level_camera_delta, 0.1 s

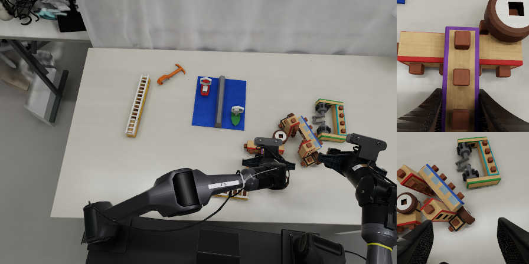R 415 720 242, 18 77 62, 96 0 -28, 61. L 248 898 285, 15 87 47, 99 -10 -11, 31. Camera 950, 2 92 39, 100 -2 0

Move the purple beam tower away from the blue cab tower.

R500500500500500500501 L503506498502500499469
